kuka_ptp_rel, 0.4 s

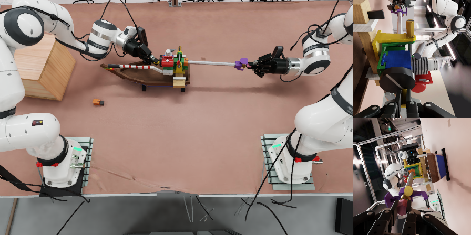R joints -15 31 -3 -137 75 81 -63, 392 -362 155, 1 100 7, -29 7 -95, 17. L joints 10 54 -33 -100 -56 95 50, 408 97 175, -61 -79 4, 4 2 100, 12. Camera -225 8 1027, 37 -1 -93, -2 -100 0

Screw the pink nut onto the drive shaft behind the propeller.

R: PTP_REL {A1 0.13, A2 -0.07, A3 0.05, A4 -0.18, A5 0.22, A6 0.08, A7 -0.09}
R: GRIP(0.0)
L: PTP_REL {A1 0.00, A2 -0.01, A3 0.02, A4 0.00, A5 0.00, A6 -0.01, A7 0.11}
L: GRIP(0.0)
